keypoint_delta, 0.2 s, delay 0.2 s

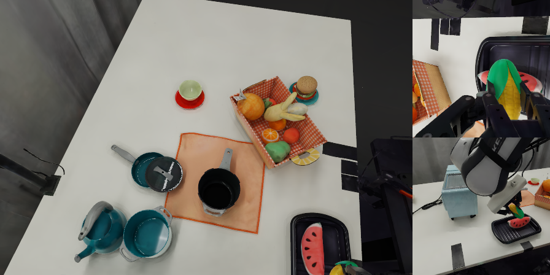R 294 629 -3, 24 76 60, -7 63 -77, 32. Camera 775, 0 89 46, 100 0 0

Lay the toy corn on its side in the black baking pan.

R510550470505517475515476522
